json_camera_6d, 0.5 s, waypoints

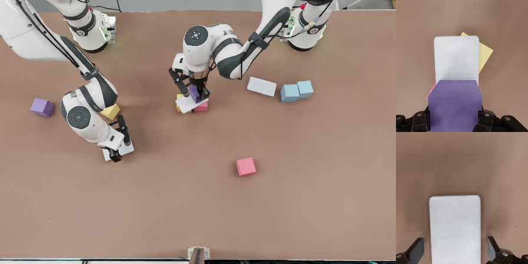R -352 71 1080, 2 33 94, 37 88 -31, 86. L 3 -172 1062, 3 32 95, -50 -82 29, 54. Camera 1053, -2 -33 -94
{"right": {"position": [-0.352, 0.071, 1.080], "rotation": [0.930, -0.352, 0.103, 0.367, 0.877, -0.311], "gripper": 0.086}, "left": {"position": [0.003, -0.172, 1.062], "rotation": [-0.866, 0.481, -0.137, -0.499, -0.818, 0.286], "gripper": 0.054}}

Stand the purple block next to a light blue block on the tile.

{"right": {"position": [-0.352, 0.071, 1.080], "rotation": [0.931, -0.351, 0.101, 0.365, 0.877, -0.312], "gripper": 0.086}, "left": {"position": [0.004, -0.170, 1.064], "rotation": [-0.859, 0.491, -0.145, -0.512, -0.808, 0.290], "gripper": 0.086}}
